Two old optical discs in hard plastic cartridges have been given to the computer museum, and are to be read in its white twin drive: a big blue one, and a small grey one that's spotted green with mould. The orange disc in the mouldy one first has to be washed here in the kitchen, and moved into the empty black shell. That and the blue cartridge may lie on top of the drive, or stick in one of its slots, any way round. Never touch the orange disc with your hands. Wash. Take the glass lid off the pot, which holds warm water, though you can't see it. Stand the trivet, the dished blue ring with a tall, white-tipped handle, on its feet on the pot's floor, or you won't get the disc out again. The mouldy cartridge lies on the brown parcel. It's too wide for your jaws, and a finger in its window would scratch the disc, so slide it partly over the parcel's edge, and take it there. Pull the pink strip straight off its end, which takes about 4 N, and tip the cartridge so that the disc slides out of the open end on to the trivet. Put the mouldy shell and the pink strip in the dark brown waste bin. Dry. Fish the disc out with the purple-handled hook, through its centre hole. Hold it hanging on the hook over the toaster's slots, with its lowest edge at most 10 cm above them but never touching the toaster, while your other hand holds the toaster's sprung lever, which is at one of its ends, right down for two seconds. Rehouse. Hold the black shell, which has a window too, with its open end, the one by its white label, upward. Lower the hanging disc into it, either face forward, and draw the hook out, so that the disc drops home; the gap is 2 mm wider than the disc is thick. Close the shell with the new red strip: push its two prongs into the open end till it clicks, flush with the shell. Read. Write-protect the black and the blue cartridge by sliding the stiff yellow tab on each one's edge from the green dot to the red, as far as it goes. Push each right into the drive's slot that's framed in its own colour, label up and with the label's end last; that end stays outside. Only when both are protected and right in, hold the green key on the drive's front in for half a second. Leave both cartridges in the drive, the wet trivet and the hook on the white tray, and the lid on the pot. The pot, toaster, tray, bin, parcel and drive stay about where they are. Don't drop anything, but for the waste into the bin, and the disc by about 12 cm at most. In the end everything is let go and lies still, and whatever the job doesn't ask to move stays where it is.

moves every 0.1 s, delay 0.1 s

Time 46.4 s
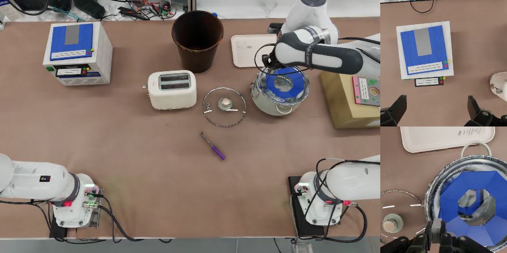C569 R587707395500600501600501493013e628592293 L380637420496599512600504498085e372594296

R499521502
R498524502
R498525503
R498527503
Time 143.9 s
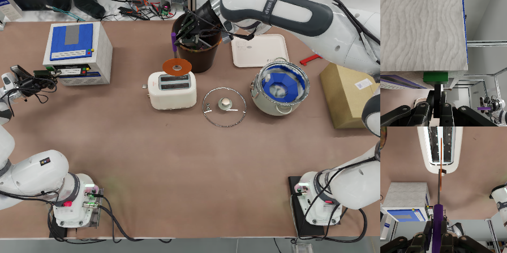C569 R486659395427568494509501400016e611600309 L347723407587500550500400500009e335624331

L502500480
L502500477
L502500475
L502500476
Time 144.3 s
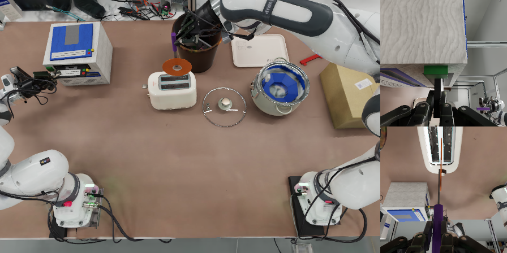C569 R486659395427568494509501400015e611600309 L347723405586500551499400501009e335623330

L503500475
L503500474
L503500473
L504500472
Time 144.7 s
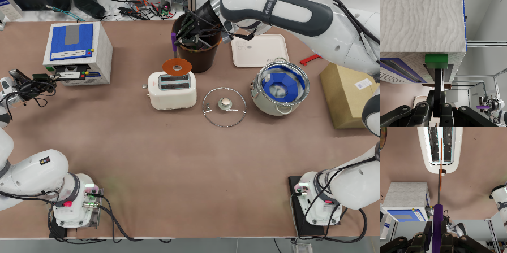C569 R486659395427568494509501400016e611600309 L346723402586500551499400502009e334622328

L504500475
L505500475502502500491
L505500475502503500491
L506500474502503500491
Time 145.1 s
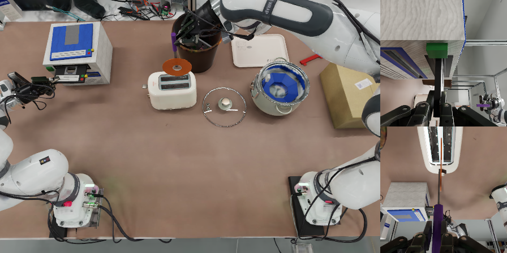C569 R486659395427568494509501400015e611600309 L346723398586501552500400502009e334620327

L506500472502503500491
L507499474502503500491
L507499474502503499491
L508498474502503499491
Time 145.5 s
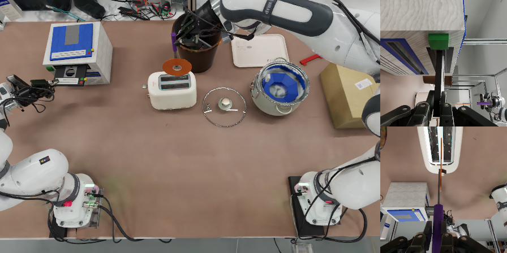C569 R486659395427568494509501400015e611600309 L346723395585501552500400502009e334620326

L508498473502503499491
L508498472502504499491
L508498475502504500491
L509498475502504500491
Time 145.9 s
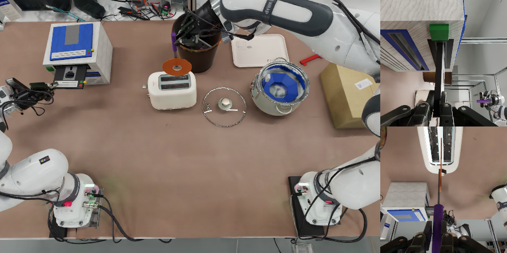C569 R486659395427568494509501400015e611600309 L346723391585501552500400502009e333619325

L509497475502503499491
L509497475502503499491
L509497476502503499491
L509497478502503500491
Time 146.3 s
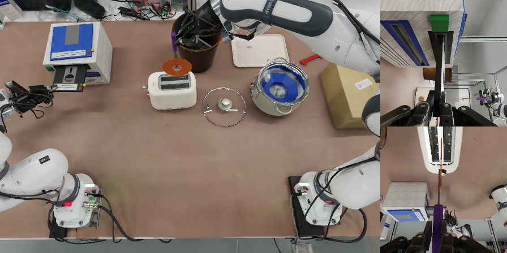C569 R486659395427568494509501400016e611600309 L346723387585501552500400502009e333618324

L509497479502503500491
L509497479502504500491
L508497479502504500491
L508497482502503500491
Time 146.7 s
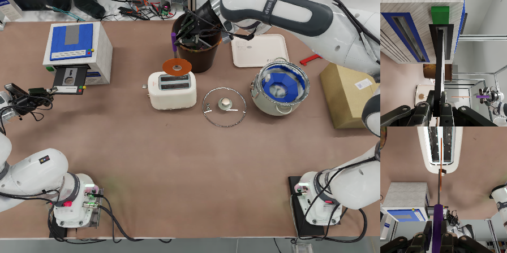C569 R486659395427568494509501400016e611600309 L346723384586501552500400502009e333617323

L507497485503503499491
L508496487503503499491
L508496488503503500491
L508496488503503500491
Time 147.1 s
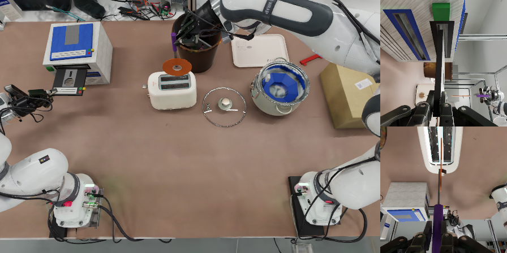C569 R486659395427568494509501400015e611600309 L346723383585501552500400502009e333617322

L508496489502503499491
L506496491502503499491
L504498494
L503500497
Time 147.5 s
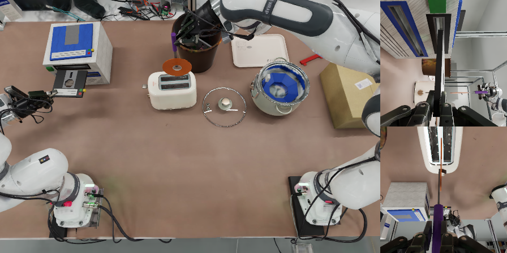C569 R486659395427568494509501400015e611600309 L348722381586500550499400500009e333617322

L502501500
L502501501
L502501501
hold
